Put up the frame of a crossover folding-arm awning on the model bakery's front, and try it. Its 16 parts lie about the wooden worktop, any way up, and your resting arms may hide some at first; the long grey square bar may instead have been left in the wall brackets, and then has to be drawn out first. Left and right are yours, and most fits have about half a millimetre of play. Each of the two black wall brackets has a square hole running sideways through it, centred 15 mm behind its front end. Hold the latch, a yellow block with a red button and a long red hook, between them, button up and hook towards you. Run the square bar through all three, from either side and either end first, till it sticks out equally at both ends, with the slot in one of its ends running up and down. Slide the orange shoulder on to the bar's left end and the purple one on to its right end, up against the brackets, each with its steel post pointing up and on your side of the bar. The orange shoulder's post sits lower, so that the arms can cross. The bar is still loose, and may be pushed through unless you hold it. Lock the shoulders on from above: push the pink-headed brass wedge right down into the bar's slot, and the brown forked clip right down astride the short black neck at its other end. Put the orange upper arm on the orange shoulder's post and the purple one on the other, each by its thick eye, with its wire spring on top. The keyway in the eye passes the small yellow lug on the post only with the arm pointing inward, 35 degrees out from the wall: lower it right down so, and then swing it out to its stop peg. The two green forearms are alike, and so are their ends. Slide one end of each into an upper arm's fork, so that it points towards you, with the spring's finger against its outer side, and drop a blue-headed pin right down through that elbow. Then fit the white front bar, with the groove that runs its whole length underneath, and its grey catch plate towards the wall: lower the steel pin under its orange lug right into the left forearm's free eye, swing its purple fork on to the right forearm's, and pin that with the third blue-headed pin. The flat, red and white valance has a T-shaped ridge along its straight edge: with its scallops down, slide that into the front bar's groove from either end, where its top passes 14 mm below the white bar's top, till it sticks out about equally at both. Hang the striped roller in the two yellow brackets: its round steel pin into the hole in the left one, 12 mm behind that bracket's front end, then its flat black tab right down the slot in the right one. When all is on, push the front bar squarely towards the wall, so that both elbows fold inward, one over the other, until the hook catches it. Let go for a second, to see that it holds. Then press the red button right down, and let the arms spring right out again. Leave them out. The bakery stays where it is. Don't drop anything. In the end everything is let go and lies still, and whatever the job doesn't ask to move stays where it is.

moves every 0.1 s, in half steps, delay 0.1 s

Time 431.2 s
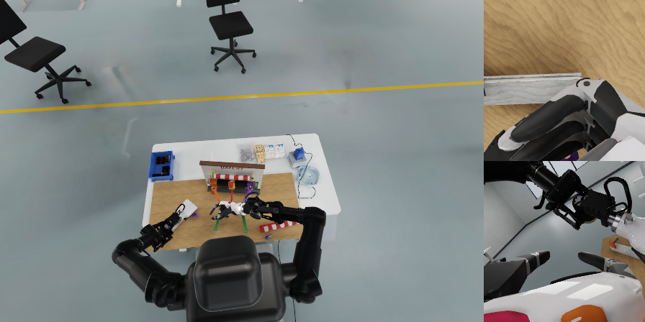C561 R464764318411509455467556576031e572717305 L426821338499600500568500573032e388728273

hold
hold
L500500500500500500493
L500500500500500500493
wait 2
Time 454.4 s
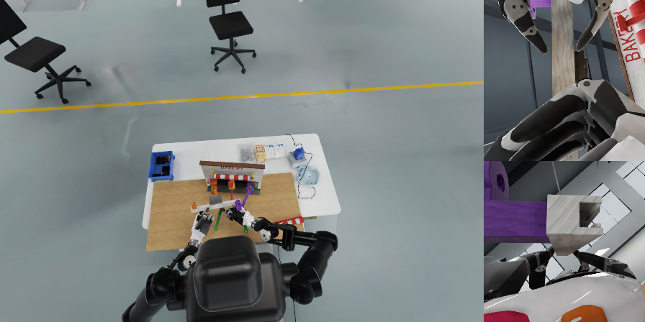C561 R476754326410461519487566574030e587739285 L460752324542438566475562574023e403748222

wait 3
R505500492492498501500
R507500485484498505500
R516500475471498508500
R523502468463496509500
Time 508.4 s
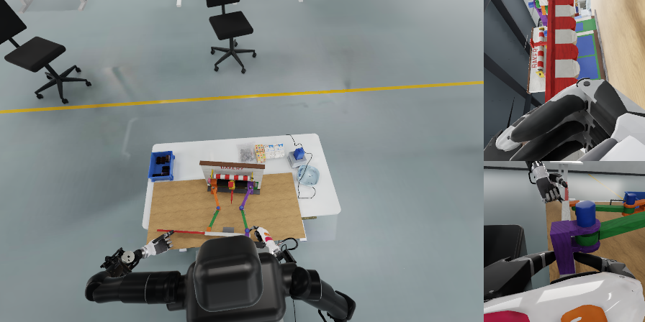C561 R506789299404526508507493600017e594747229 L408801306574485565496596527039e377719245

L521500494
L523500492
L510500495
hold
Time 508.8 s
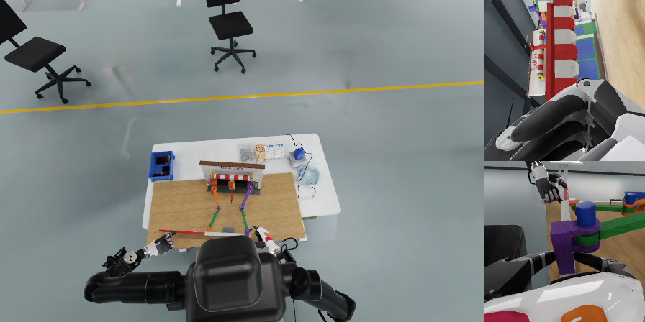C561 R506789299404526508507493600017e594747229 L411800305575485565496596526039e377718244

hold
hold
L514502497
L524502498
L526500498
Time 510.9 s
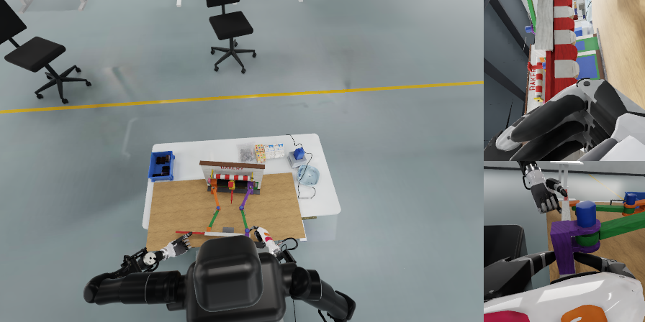C561 R506789299404526508507493600017e594747229 L433800304574486565495596526039e377720243

L526500498
L524500498
L522500500
L516500499
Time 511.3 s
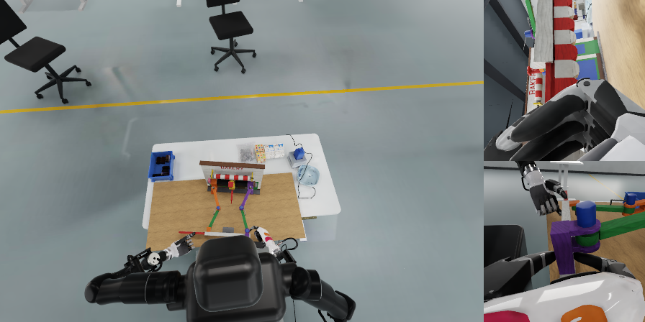C561 R506789299404526508507493600017e594747229 L437800304574486565495596526039e378721243

L514500499
L516500499
L516500499
L514500499
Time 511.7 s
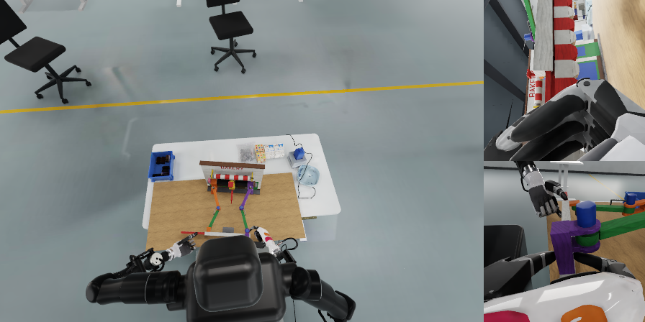C561 R506789299404526508507494600017e594747229 L440800304574486565495596526039e378722243

L514500499
L514500499
L512500499
L512500499
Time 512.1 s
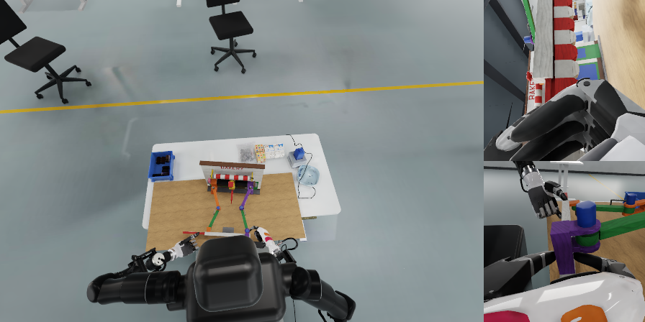C561 R506789299404526508507494600017e594747229 L442800303574486565495596526039e378723243

L512502499
L512500499
L512500499
L512500499
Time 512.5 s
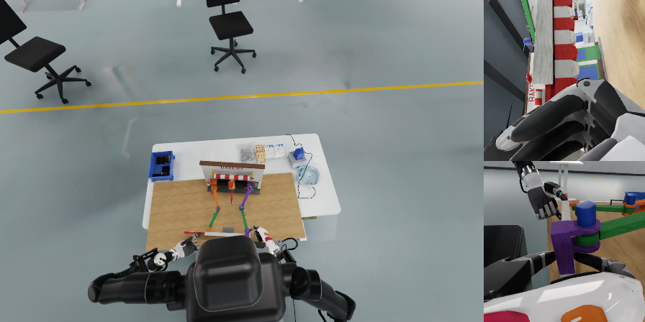C561 R506789299404526508507493600017e594747229 L444800303574486565495596526039e379724243

L512500499
L512500499
L512500499
L510500501
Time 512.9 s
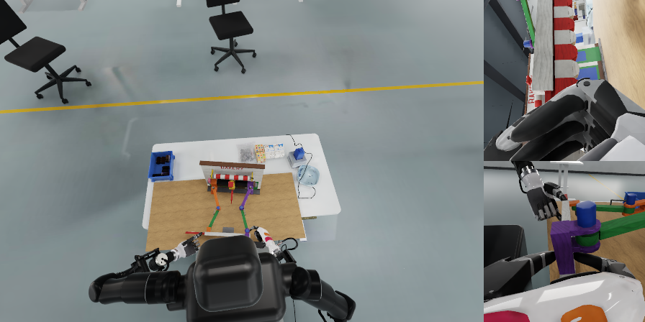C561 R506789299404526508507493600017e594747229 L446800303574486566495596526039e379724243

L506500501e503506492
Le503506490
L502502496
hold
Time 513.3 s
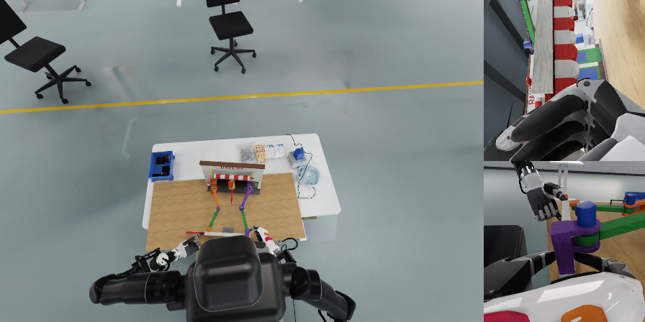C561 R506789299404526508507493600017e594747229 L447800303574486565495596526039e379725242

hold
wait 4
L500502500498498500514
L500500500498498500507
hold
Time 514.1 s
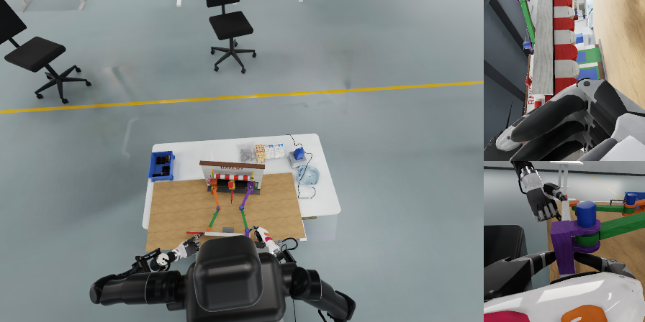C561 R506789299404526508507493600017e594747229 L447800303574486566495597526039e379725242

hold
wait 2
L500500500500500500509
L500500500500500500509
L498500502500500500506
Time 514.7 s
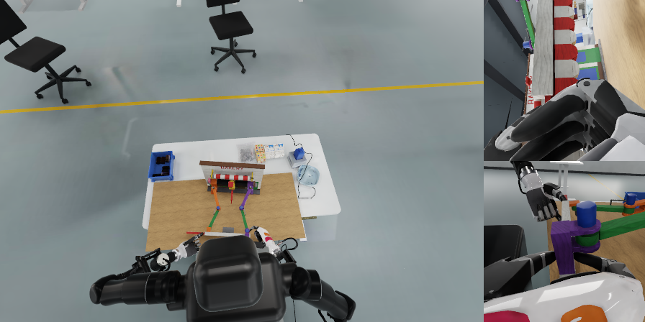C561 R506789299404526508507493600017e594747229 L447800303574486566496597525042e379725242

hold
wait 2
L500500502500500500508
L500500502500500500508
L500500502500500500506
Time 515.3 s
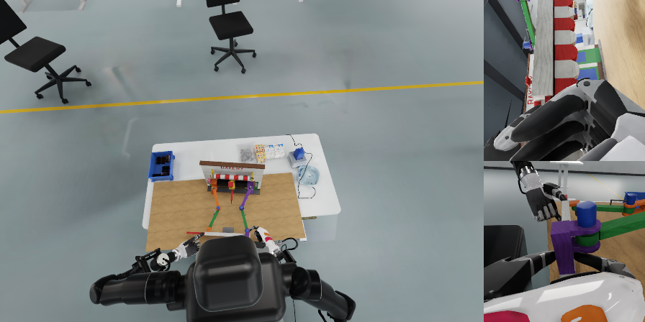C561 R506789299404526508507493600017e594747229 L447800303574486566496597525045e379725242

hold
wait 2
L493502493
L487502487
L474506474
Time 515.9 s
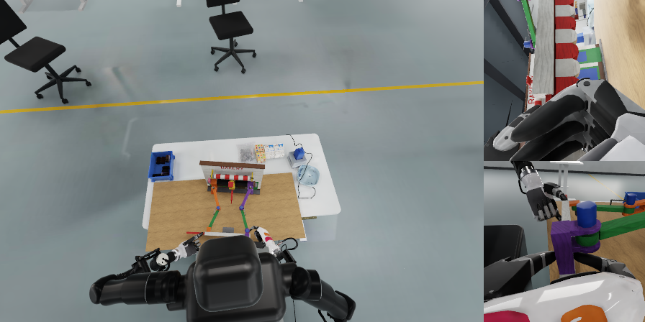C561 R506789299404526508507493600017e594747229 L446800303574486566496597525047e379725242

L465510465
L458506452506504503486
L457498444512510503486
L441496459518524506476
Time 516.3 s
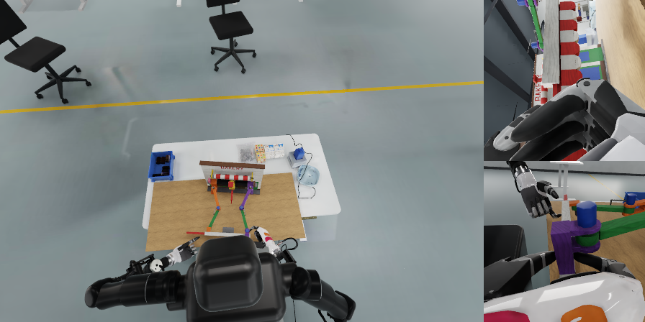C561 R506789299404526508507493600017e594747229 L440800296576483563497595530043e378722240

L430494478525536510482
L424500519521542514477
L429506550511544515483
L448502568507540515500
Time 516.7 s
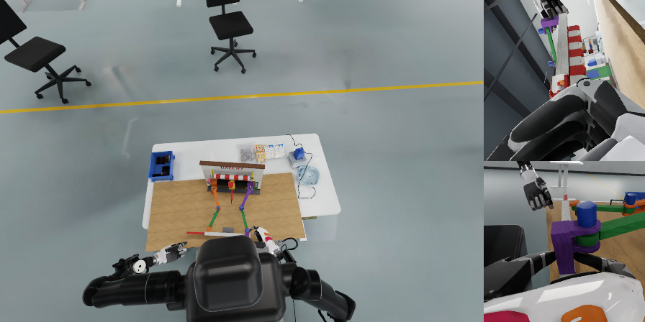C561 R506789299404526508507493600017e594747229 L426800293591482538501591541001e377719242

L470500566503534512500
L500500548499524506500
L521500536500516504500
L521500516500510500500
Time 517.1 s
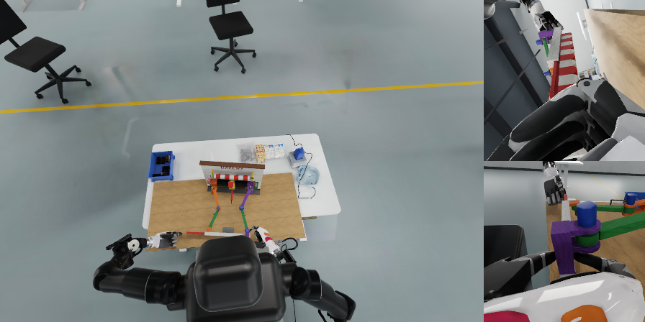C561 R506789299404526508507493600017e594747229 L420801303598489519503591541000e379722253

L507498507
hold
hold
hold
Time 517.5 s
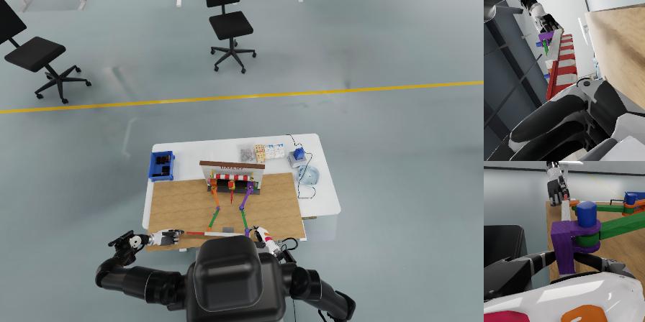C561 R506789299404526508507493600017e594747229 L422801306598489515504591541000e379723255

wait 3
L506500499
L510500499
L510502499
L510502497
L510502497
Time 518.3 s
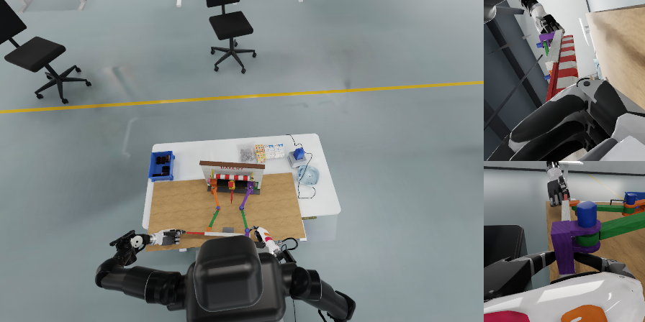C561 R506789299404526508507493600017e594747229 L424800306598488514505591542000e379723255

L508502497500498502500e495488506
L514502497e495486506
L521494508
L526496502
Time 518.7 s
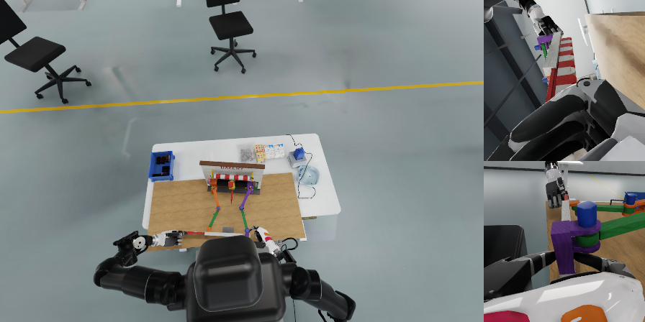C561 R506789299404526508507493600017e594747229 L427801305598489515504591541000e379722255

L526500498
L524500496
L526500496
L526502496
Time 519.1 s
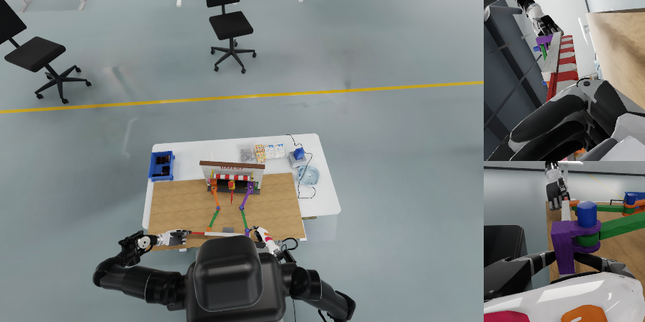C561 R506789299404526508507493600017e594747229 L433800305598489515504591542000e379722255

L524502496
L518502496
L516502495
L516502495
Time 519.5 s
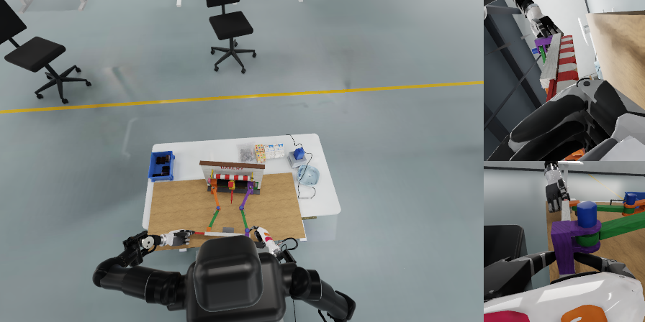C561 R506789299404526508507493600017e594747229 L437800305598489515504591542000e379722255

L518502496
L516502497
L516502497
L512502497
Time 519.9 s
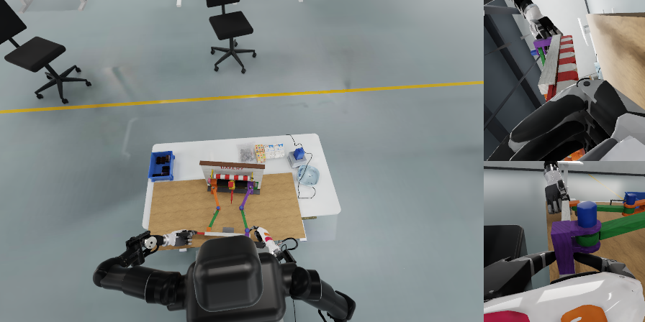C561 R506789299404526508507493600017e594747229 L440800305598489515504591542000e379722255

L510502497
L510502497
L510502497
L510502497
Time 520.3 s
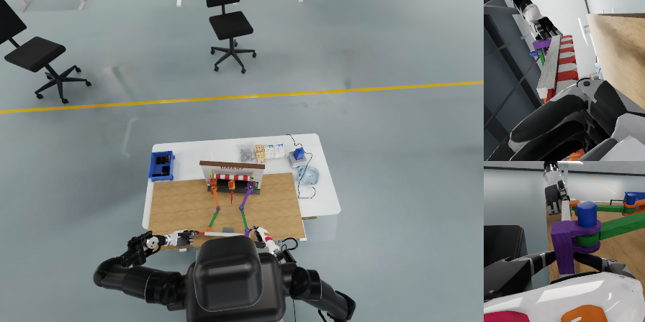C561 R506789299404526508507493600017e594747229 L443800305598489515504591542000e379723256

L510502497
L510502495
L510502497
L508502497
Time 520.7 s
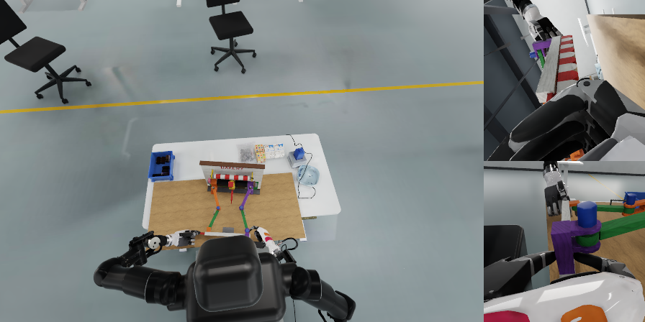C561 R506789299404526508507493600017e594747229 L444800305598489515504591542000e379723256

L508502497
L510502497
L510502497
L510502497
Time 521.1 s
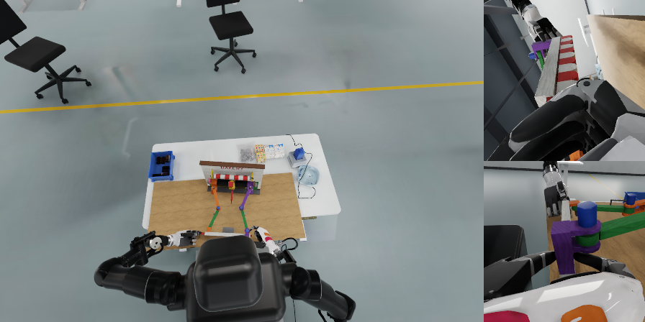C561 R506789299404526508507493600017e594747229 L446800305598489515504591542000e380723256

L508502497
L504502498
hold
hold
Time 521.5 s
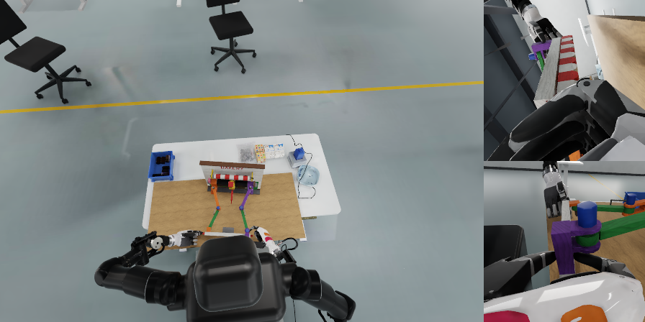C561 R506789299404526508507493600017e594747229 L447800304598489515504591542000e380724256

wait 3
R500500500500500500514
R500500500500500500507
hold
hold
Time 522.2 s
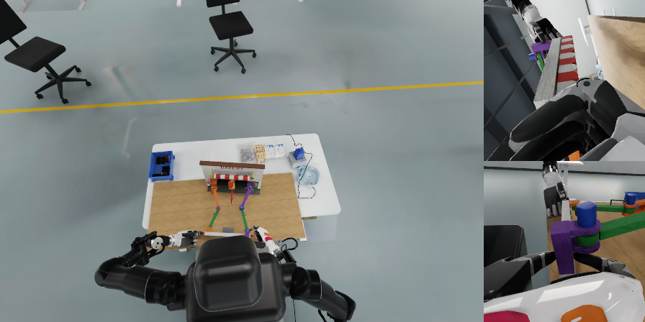C561 R506789299404526508507493600017e594747229 L447800304598489515504591542000e380724256

hold
hold
R500500500500500500511
R500500500500500500511
R500500500500500500507
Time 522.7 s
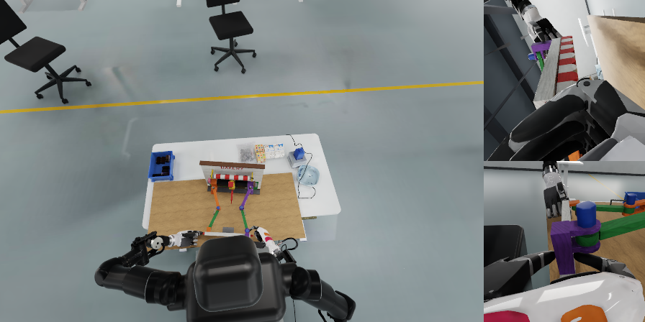C561 R506789299404526508507493600021e594747229 L447800304598489515504591542000e380724256

hold
hold
hold
R500500500500500500509
R500500500500500500509
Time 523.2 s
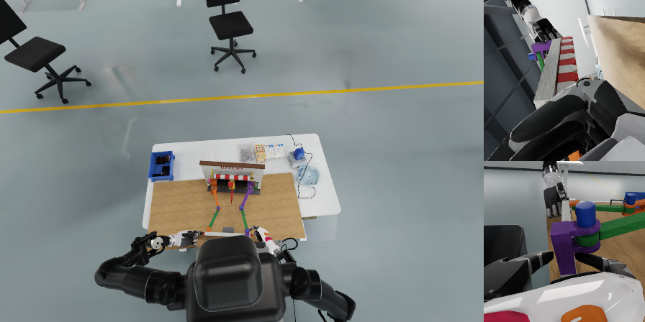C561 R506789299404526508507493600024e594747229 L447800304598489515504591542000e380724256

R500500500500500500506
hold
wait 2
R508498499
R518494500
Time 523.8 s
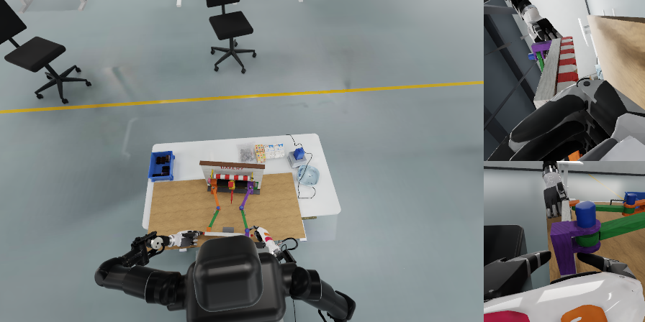C561 R506789299404526508507493600029e594747229 L447800304598489515504591542000e380724256

R534492497
R547490496
R530496497
R510500497
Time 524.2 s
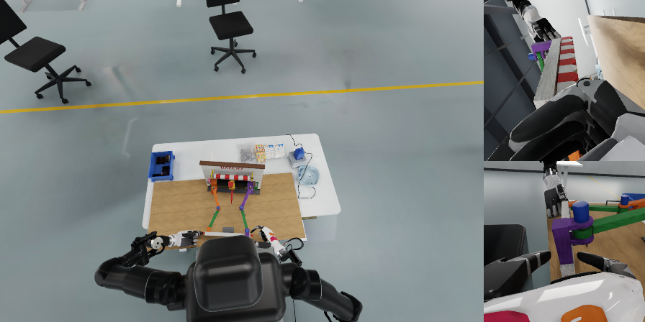C561 R513787299404525508507493600029e598742228 L447800304598489515504591542000e380724256

hold
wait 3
R511492491490500501496 L494500499
R520482480482502504500 L490500499
R531486467471504510494 L482500500
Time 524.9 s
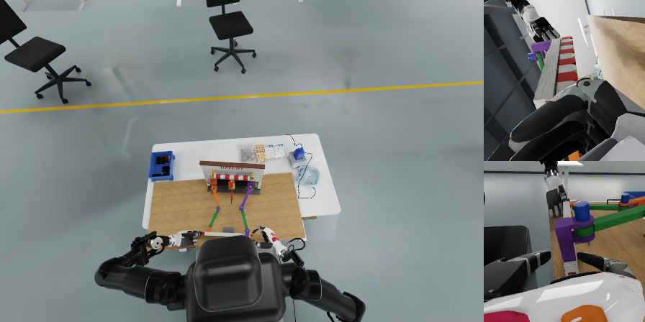C561 R514785297403524508507498600029e600738228 L447800304598489515504591542000e380724256

R536494455461506513495 L474500502
R534502451455508514493 L468498497494494495500
R530506450450508518495 L467496491489490491500
R522508456450510522493 L490496479479482486500
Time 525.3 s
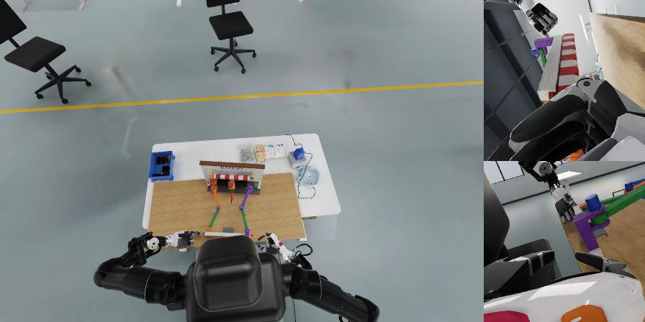C561 R521784288401515507511529595021e605727226 L442800304597487518505592539000e379723255

R513510463452512522495 L514494473474474480500
R501512470454514524495 L537492463470472475500
R492514475455514528500 L545494462468472473500
R479516484457514530492 L552492460468472473500
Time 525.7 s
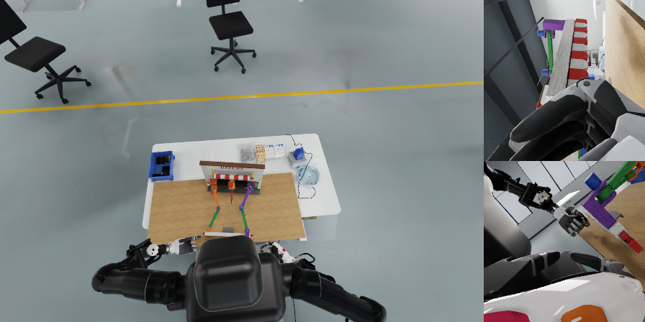C561 R522785281401500513510563577010e607722225 L446799299589478539514596523000e379724251

R471518491459516533494 L557490463468470473500
R455516504463516537500 L557490471470472473500
R445520513465516537500 L554490477472476475500
R431520530468514539500 L547490490478480480500
